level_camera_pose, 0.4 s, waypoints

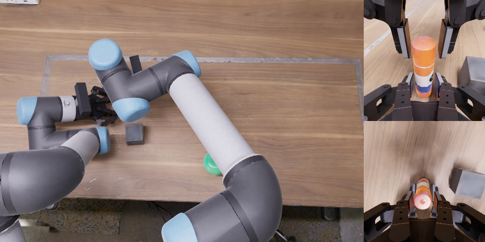R -175 1140 430, 0 100 0, 27 0 -96, 32. L -185 1205 427, 84 50 22, 26 0 -97, 32. Camera 1246, 0 95 30, 100 0 0
R456785357500600500527500404032 L454801357584550522526500403032

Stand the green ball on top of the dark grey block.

R456784357500600500527500404073 L453801356583551522526500403050
